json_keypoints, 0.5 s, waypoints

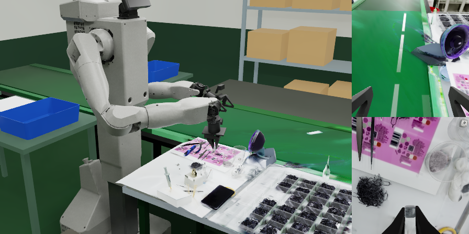R 559 54 113, -3 19 -98, 96 28 3, 12. L 428 439 173, 94 0 -35, 0 -100 -2, 89. Camera 1367 -1445 880, -53 77 -34, 82 57 0
{"right": {"points": [561.9, 30.9, 230.9, 543.3, 49.5, 112.7, 574.1, 58.5, 113.6]}, "left": {"points": [315.9, 438.1, 215.3, 428.3, 384.0, 172.6, 428.4, 493.4, 174.3]}}

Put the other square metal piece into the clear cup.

{"right": {"points": [623.8, 173.0, 224.0, 612.8, 193.0, 105.8, 632.7, 195.1, 106.0]}, "left": {"points": [315.8, 438.0, 215.4, 428.3, 384.1, 172.7, 428.2, 493.5, 174.4]}}
